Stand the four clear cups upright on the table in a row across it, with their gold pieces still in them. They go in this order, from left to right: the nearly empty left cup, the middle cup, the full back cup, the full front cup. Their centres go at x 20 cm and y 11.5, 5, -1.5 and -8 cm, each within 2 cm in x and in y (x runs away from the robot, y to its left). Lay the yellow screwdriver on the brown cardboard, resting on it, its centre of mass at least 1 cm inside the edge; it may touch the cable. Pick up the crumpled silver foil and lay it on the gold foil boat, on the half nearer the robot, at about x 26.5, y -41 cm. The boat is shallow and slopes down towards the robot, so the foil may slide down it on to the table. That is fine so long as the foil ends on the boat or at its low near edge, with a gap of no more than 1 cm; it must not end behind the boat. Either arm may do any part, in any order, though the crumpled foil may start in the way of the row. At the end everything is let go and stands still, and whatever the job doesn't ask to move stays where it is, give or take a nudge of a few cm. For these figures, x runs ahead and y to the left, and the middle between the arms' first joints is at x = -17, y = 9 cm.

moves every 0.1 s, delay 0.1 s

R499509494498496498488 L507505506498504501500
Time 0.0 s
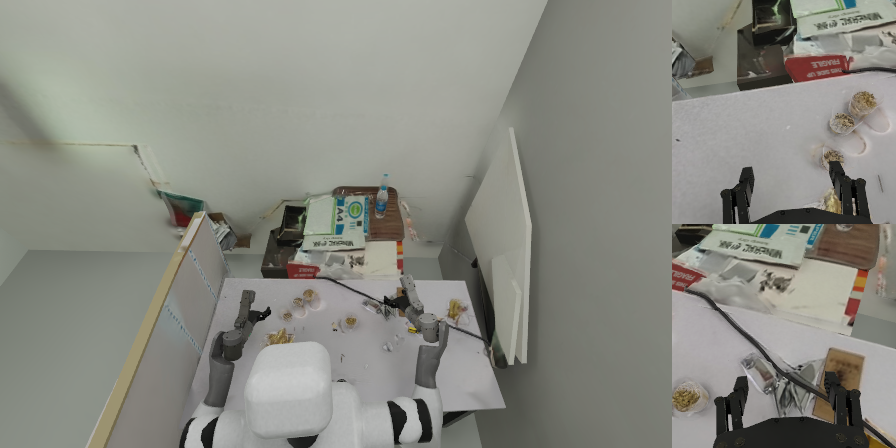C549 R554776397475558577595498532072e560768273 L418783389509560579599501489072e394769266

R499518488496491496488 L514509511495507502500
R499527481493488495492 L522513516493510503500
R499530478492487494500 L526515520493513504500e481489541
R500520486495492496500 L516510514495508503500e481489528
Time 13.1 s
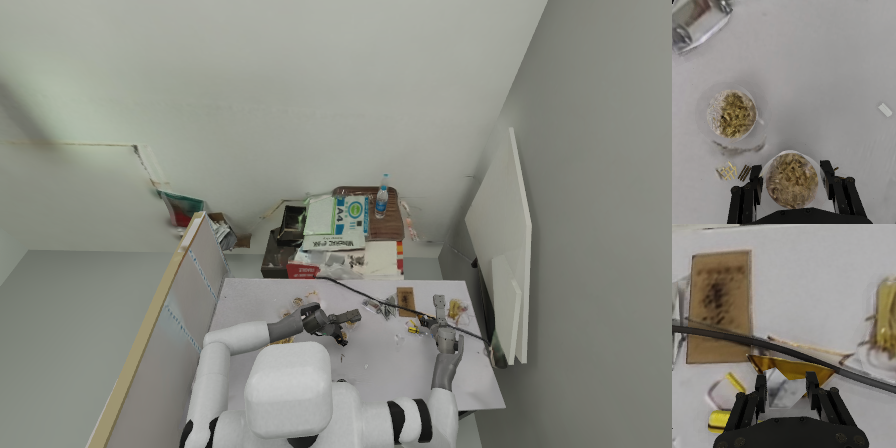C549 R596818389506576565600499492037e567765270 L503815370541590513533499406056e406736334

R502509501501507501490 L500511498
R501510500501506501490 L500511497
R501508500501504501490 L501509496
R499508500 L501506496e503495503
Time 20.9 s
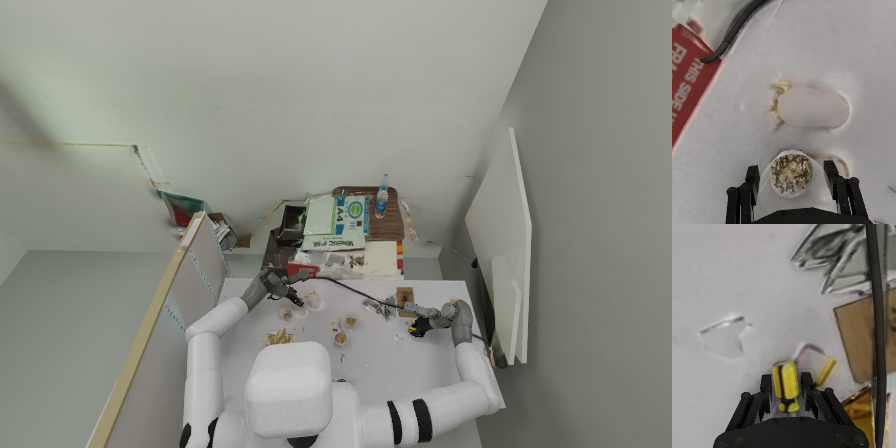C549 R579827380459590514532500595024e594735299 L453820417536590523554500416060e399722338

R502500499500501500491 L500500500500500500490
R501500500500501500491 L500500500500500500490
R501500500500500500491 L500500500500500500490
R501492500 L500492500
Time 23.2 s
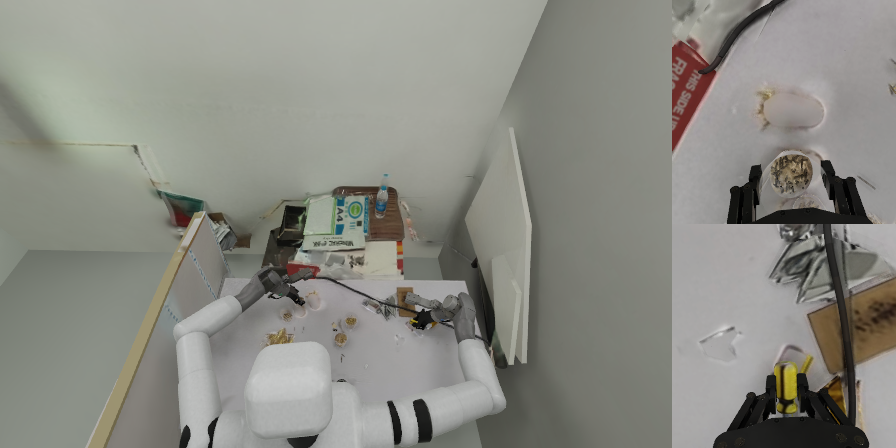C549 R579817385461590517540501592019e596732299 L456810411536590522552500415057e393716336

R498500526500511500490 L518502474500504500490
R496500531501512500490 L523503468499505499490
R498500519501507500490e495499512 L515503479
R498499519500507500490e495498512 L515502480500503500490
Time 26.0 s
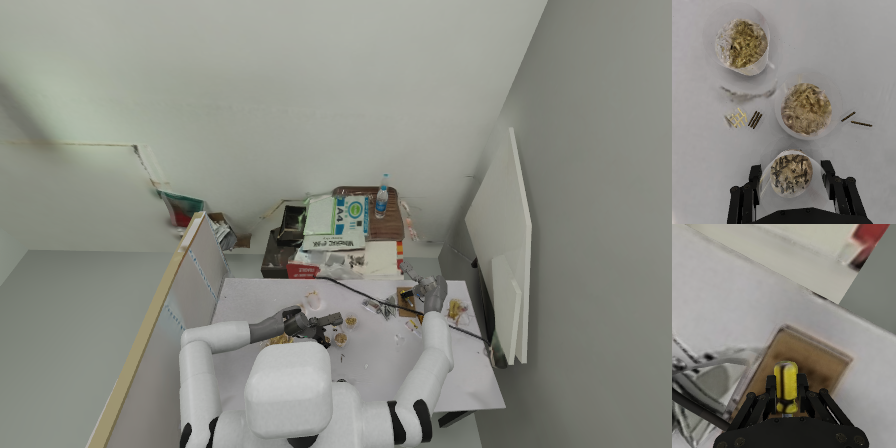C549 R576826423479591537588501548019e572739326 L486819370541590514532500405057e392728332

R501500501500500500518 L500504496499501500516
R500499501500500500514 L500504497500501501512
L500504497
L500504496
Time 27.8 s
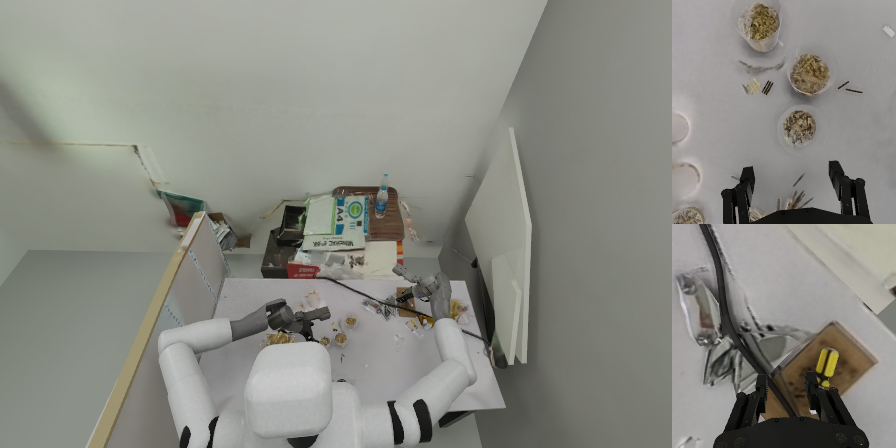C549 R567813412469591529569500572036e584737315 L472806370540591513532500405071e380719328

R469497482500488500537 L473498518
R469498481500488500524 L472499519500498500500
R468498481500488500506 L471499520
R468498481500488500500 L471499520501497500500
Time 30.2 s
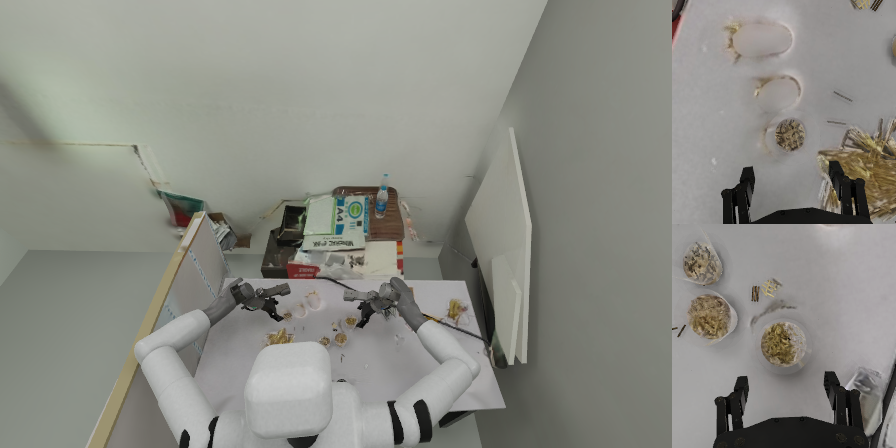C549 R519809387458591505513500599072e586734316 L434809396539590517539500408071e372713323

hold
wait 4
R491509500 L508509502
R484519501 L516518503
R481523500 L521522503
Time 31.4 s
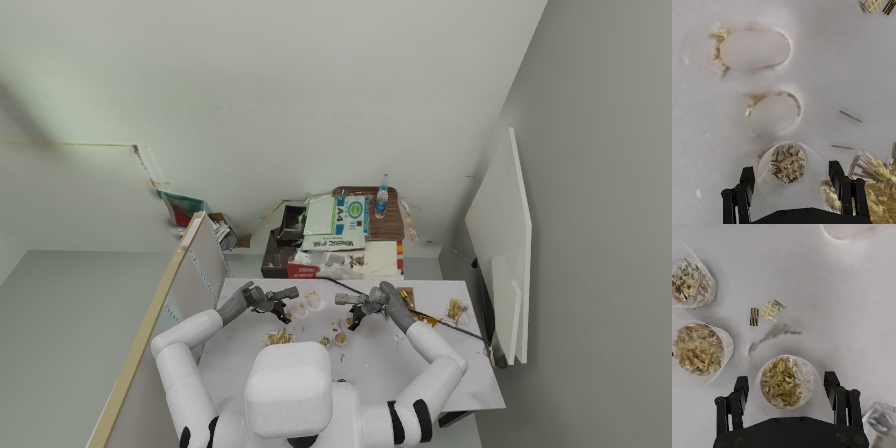C549 R510818388458591505513500599072e579739318 L441819398539591516538500408071e379719328

R498504500 L505501503
R499502500500500500474 L503499502500499500474
R499501500500500500474 L504499501500499499474
R499501500500500500484 L503498501500500499484
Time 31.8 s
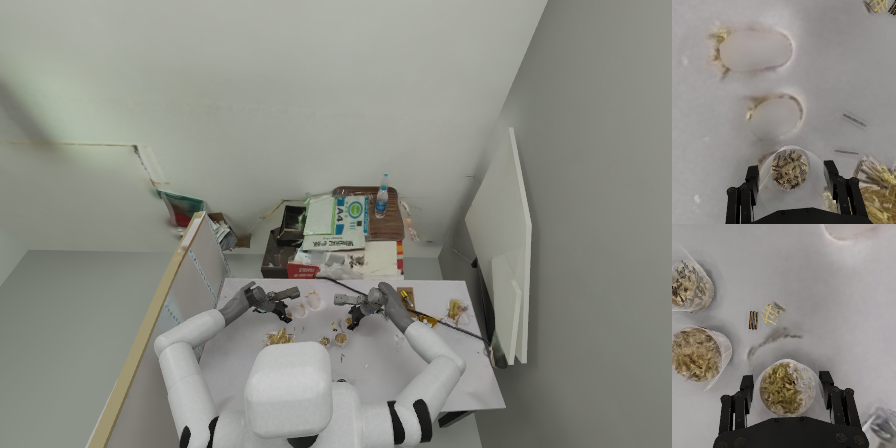C549 R509820388458591505513500599061e578740319 L442821398539591516539500408060e381720328

R499501500500500500488 L503498501500500499489
R499501500500500500488 L503498501500500499489
R500501500500500500488 L503498501500500500489
R500493499 L503490501
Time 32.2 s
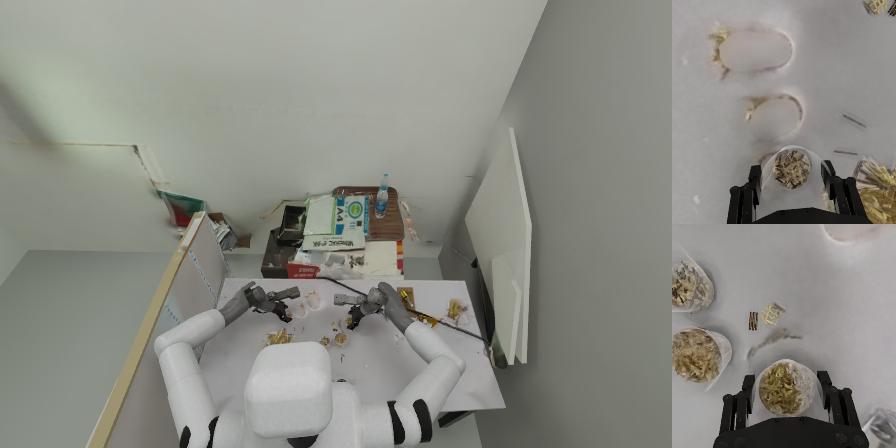C549 R509820388458591505513500599059e578740319 L442821398539591516539500408057e381719328

R500485500 L502482502
R500474501 L500473503
R500467503 L499468502
R500477504 L499478502
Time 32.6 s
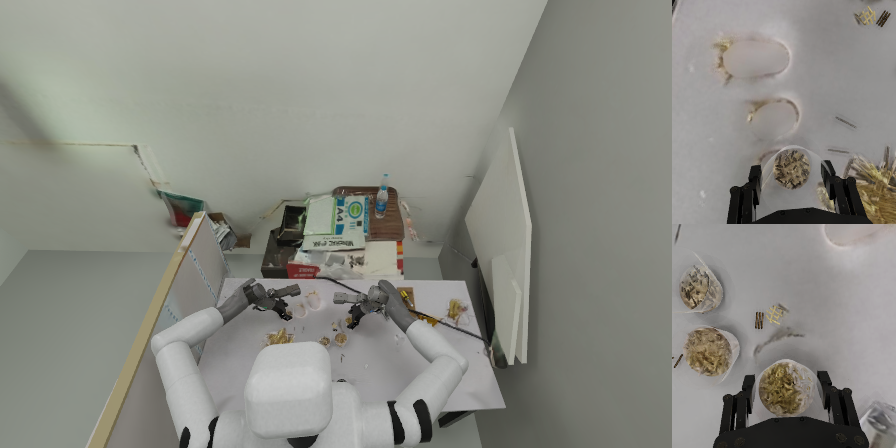C549 R509813387459591504513501599059e580738319 L443814398539591515539499408057e379717328

R500490503 L500491503e496500497
R500497501 Le498504497
R500497501
R500498501 L498499500
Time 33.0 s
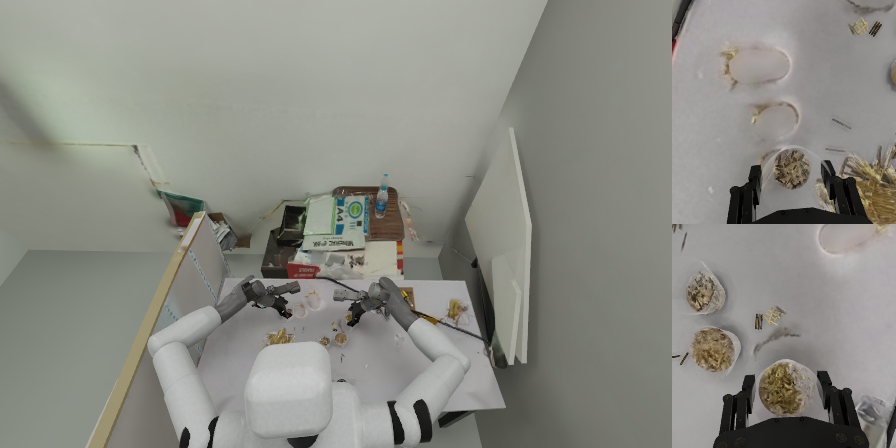C549 R509810388458591505512500599059e581737319 L444810398539591516538500408057e378716327

R500498501 L497499500
R500498501
R500498501
hold
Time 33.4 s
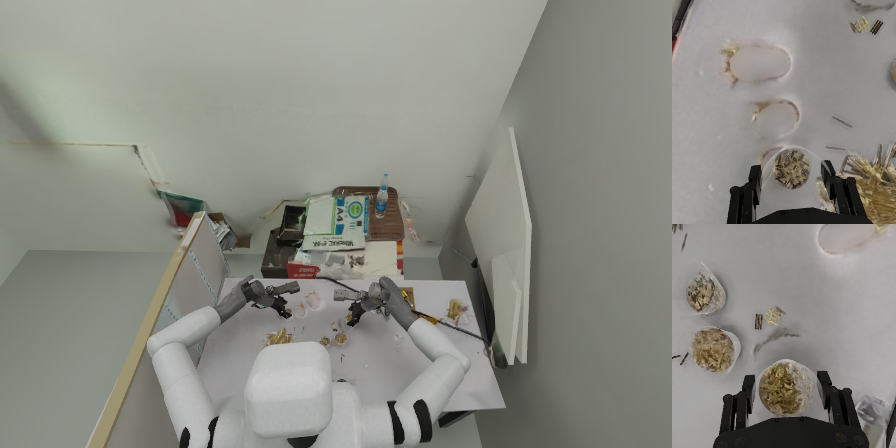C549 R509810388458591505513500599059e581737319 L443810398539591516539500408057e378716327

hold
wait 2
R503501491 L510501490
R506503483500501500490 L519502479500502500490
R509505477499502500490 L526504470500503499490
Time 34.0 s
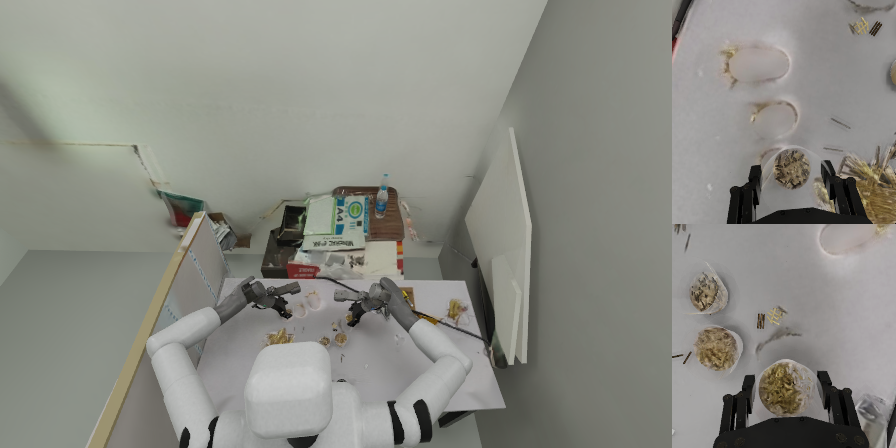C549 R510809386458591506513500599059e583736317 L445810396538591516539500408057e377716327

R510505474499503500490 L525504471500502499490
R509505476 L524504472
R508506477500502500490 L524503472499502499490
R508506478 L525503471499503500490
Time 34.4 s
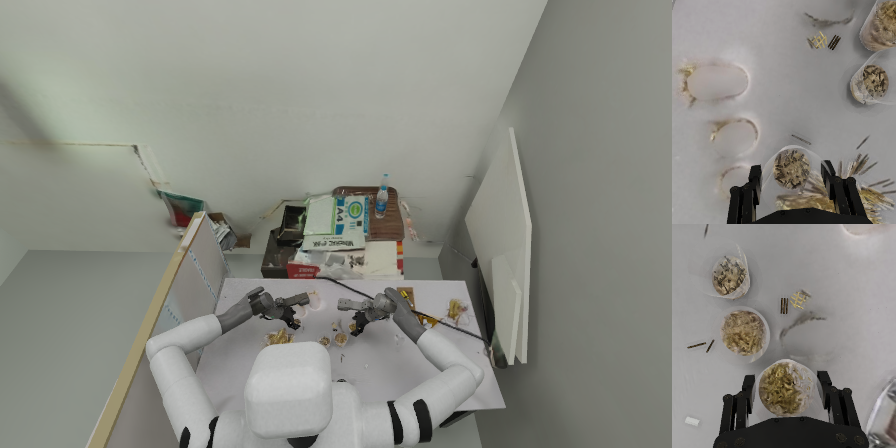C549 R513810378458591506516500599059e588736311 L453811386539591516536501407057e376718325

R508506479500502500490 L524503473
R506509484 L525504473500503499490e502514497
R504512488499502500490 L523504474500503499490e502515497
R503512491 L520504477
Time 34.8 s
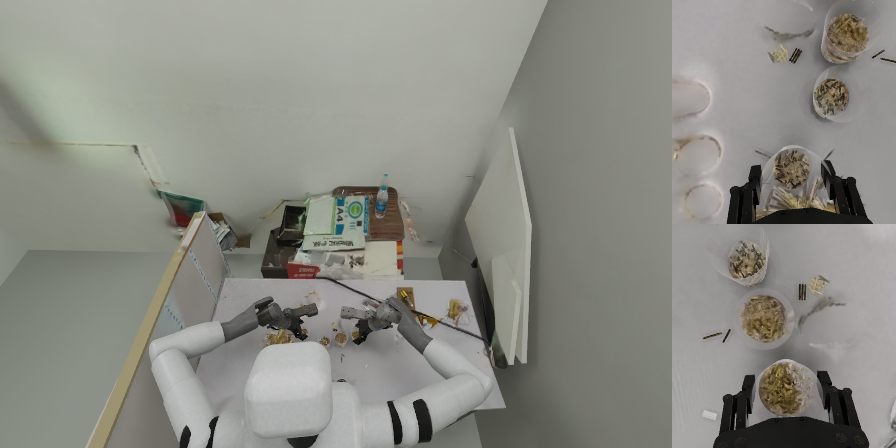C549 R515813370458590508519500598059e592735304 L463812375540591515533501406057e376722324

R502507494 L514502486
R501507497 L510507491499502499490
R500507500 L507511493
R500508499 L505513492
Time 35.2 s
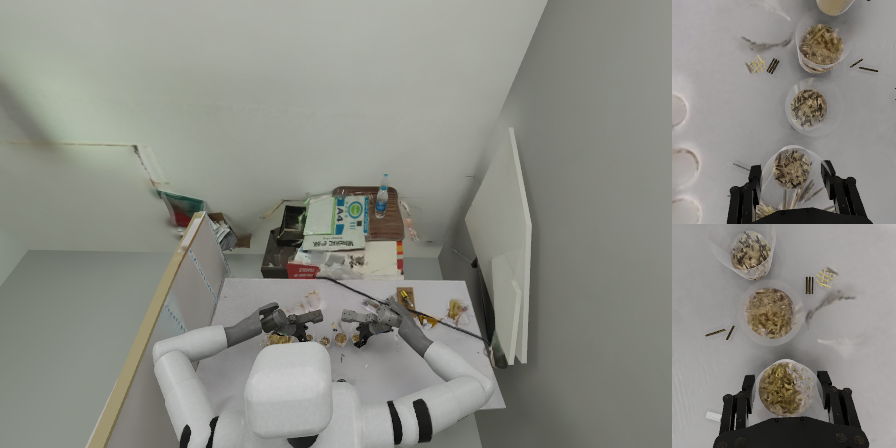C549 R516816368458590508520500598059e592736302 L467813370540590514532500405057e377725323

R499507498 L504513492
R499506498 L503510494
R499505499 L502509495
R499505498 L501510496
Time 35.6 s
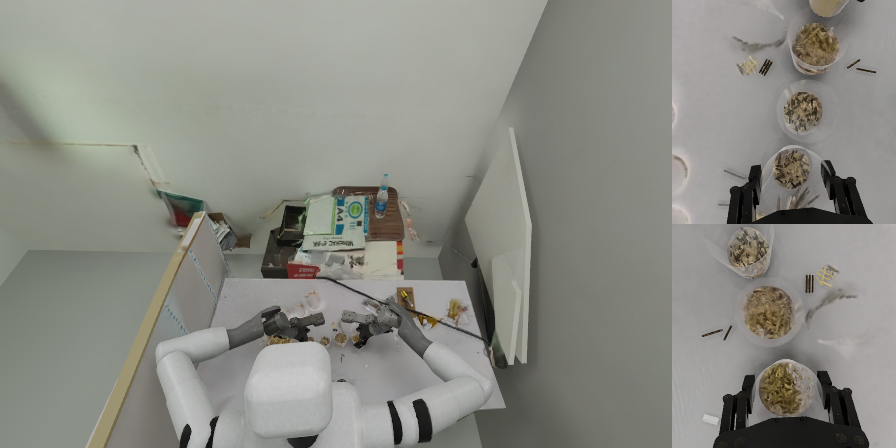C549 R516818368458590508520500598059e592736302 L469816368541590514532500405057e378727323

R499505498 L501510497
R500505498 L500510497
R500504499 L500508497
R500504498 L501507496
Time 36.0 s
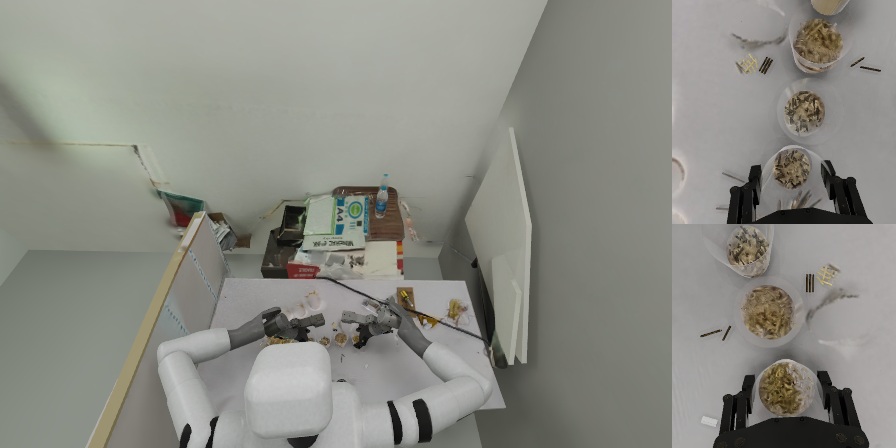C549 R516819368458590508520500598059e592737302 L469818369541590514532500405057e378728323

R499503498500501500515 L501505496499501501516
R499502498500501500515 L501504496499501501516
R499501499500500500511 L500504496500501500512
L499504497
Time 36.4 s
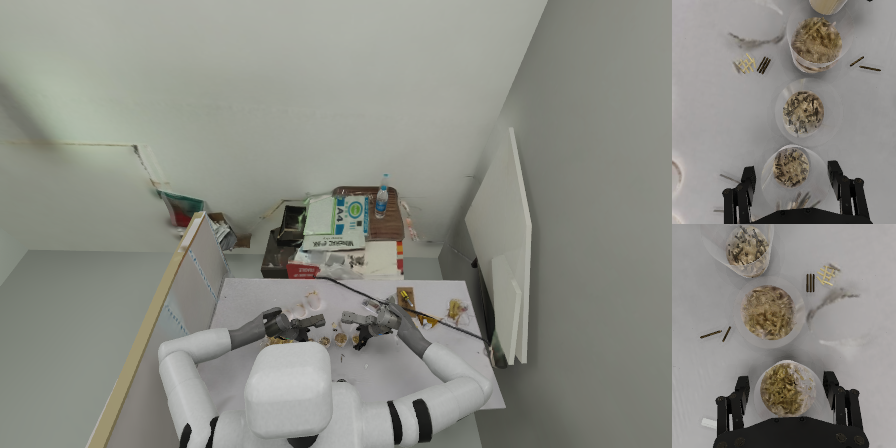C549 R516819368458590509521500598071e592737302 L469819368541590513531500405070e379728324

L499503497
L500501498
L500501499
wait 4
R503490499 L497490499
R506480498 L494479498
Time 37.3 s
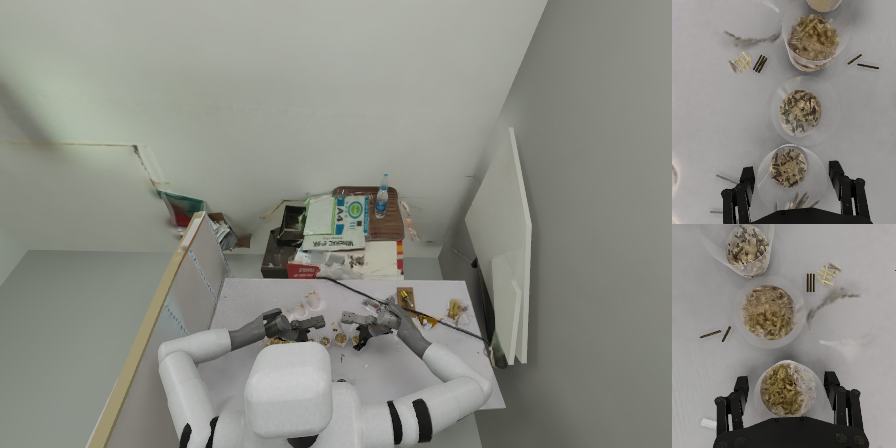C549 R516819368458590509521500598072e592736302 L469819367541590513531500405071e378727323

R510467500 L491466499
R512459501 L491457501
R511463502 L493460502
R509470502 L495467502
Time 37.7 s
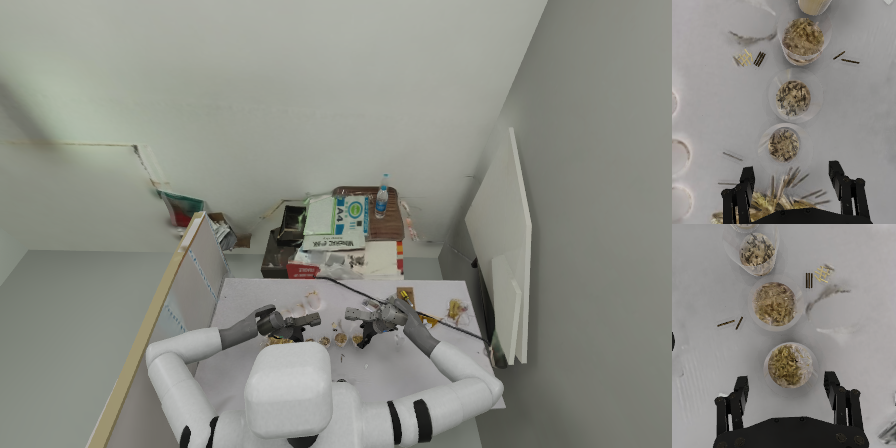C549 R520807366458590508521501598072e596731300 L465808365540591512531499405071e373722321

R505483501 L497481502
R503493502 L499491504
R501498501 L501496503
L501496503
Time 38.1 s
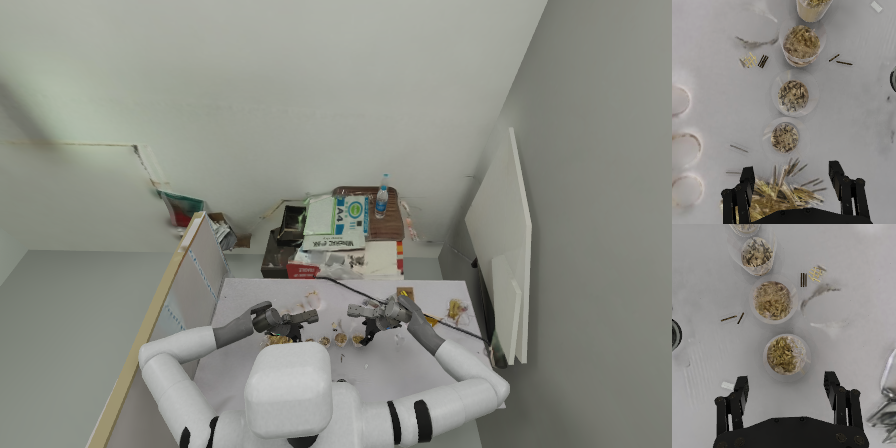C549 R521801367458590509521500598072e598727299 L463802365541591512530500405071e371719320

L501496503
L501496503
L501497502
hold
hold
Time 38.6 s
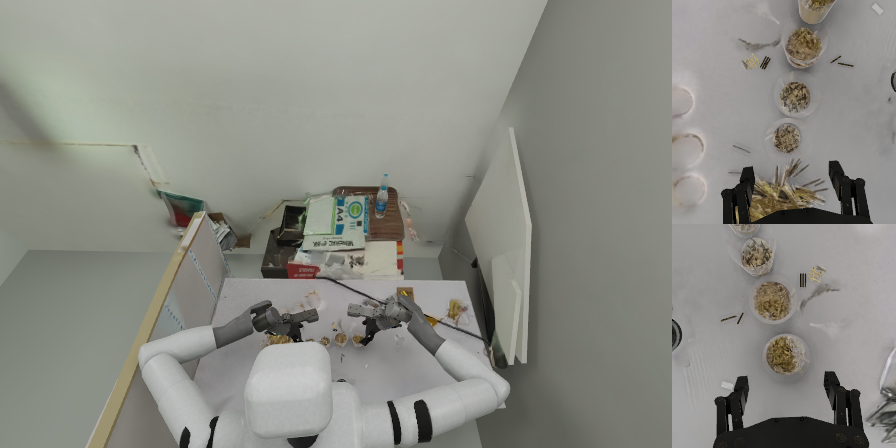C549 R521801367458590509521500598072e598727299 L463801366541590513531500405071e371719320

hold
hold
hold
hold
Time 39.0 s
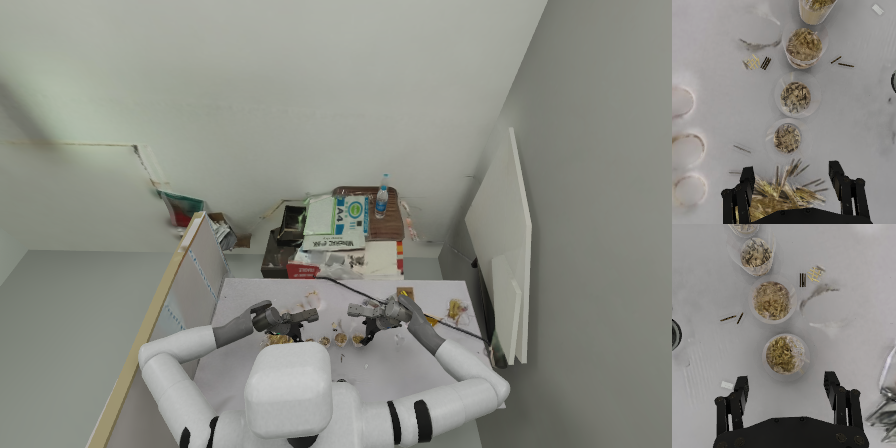C549 R521801367458590509521500598072e598727299 L463801366541590513531500405071e371719320

hold
hold
hold
hold
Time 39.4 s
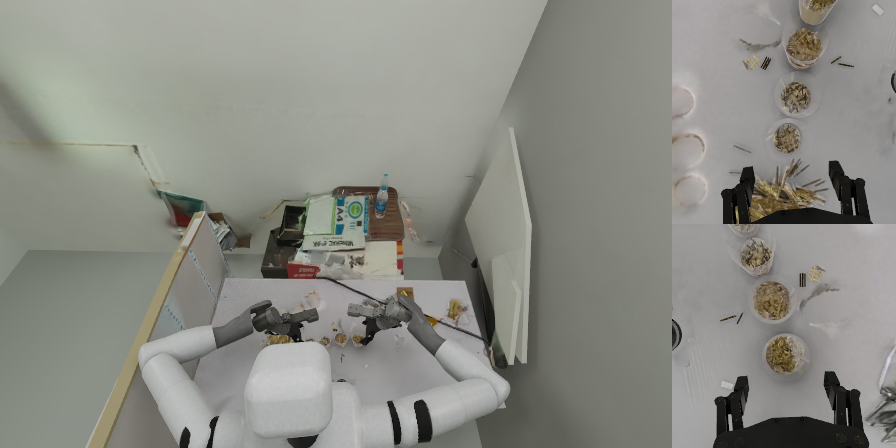C549 R521801367458590509521500598072e598727299 L463801366541590513531500405071e371719320

hold
hold
hold
hold
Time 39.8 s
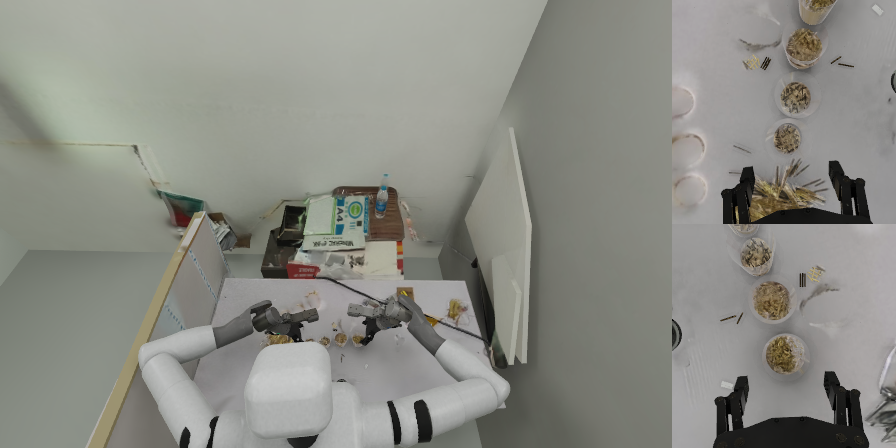C549 R521801367458590509521500598072e598727299 L464801366541590513531500405071e371719320

done
